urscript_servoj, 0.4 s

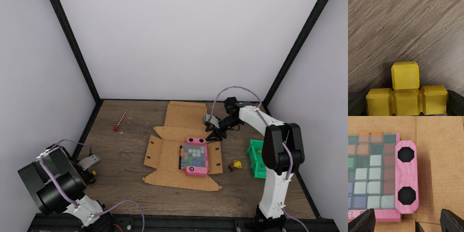R joints 10 116 92 -55 -37 -72, 395 -127 101, 3 62 -78, 100 -7 -2, 55. L joints 44 90 46 -46 14 83, 198 445 15, 17 -16 -97, -62 -78 2, 64. Camera -130 48 804, 68 0 -73, 2 -100 1
servoj([0.1813, 2.0226, 1.6016, -0.9653, -0.6521, -1.2627]) # right
rq_move(95) # right
servoj([0.7605, 1.5749, 0.8088, -0.7951, 0.2420, 1.4496]) # left
rq_move(70) # left

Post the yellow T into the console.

rq_move(93) # right
servoj([0.7503, 1.5338, 0.8409, -0.8652, 0.2428, 1.4488]) # left
rq_move(86) # left
